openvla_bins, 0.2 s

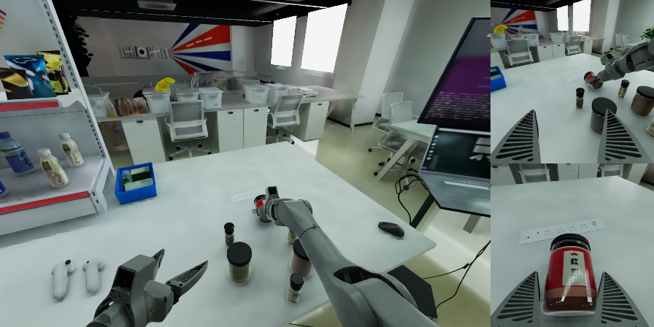R 95 227 958, -9 22 97, 99 -4 10, 110. L -167 258 531, 22 -6 97, 97 14 -21, 119. Base. Camera 716, 1 -87 -50

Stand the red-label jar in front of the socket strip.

131 126 128 129 129 127 216 128 128 128 128 128 128 252 128 128 128
